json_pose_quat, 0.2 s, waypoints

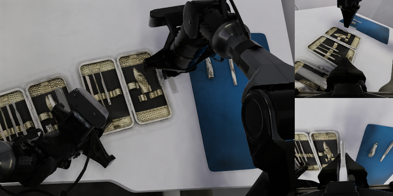R 348 -267 40, -1 0 -100, 24 -97 -1, 13. L 243 -134 18, 46 -64 -61, -76 -64 11, 0. Camera 2 -13 851, 32 -23 -92, -6 -97 22
{"right": {"position": [0.348, -0.267, 0.040], "rotation": [0.003, -0.993, -0.120, 0.005], "gripper": 0.013}, "left": {"position": [0.243, -0.134, 0.018], "rotation": [0.229, 0.826, -0.354, 0.375], "gripper": 0.000}}

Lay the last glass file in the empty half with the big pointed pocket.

{"right": {"position": [0.345, -0.250, 0.047], "rotation": [0.003, -0.992, -0.123, 0.000], "gripper": 0.000}, "left": {"position": [0.241, -0.130, 0.012], "rotation": [0.223, 0.833, -0.353, 0.363]}}
